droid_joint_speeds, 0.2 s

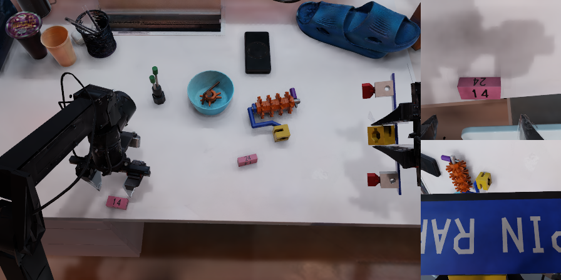R joints -16 90 91 -72 -38 67, 353 -275 231, 36 53 -77, -87 -10 -48, 34. L joints -13 113 86 -80 0 -5, 289 243 59, -32 6 -95, -12 -99 -2, 65. Camera 17 -3 843, 46 5 -89, 5 -100 -3

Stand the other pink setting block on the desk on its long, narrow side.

[0.00, 0.00, 0.00, 0.00, 0.00, 0.00, 0.74, 0.03, 0.03, -0.04, 0.05, 0.00, 0.03, 0.25]
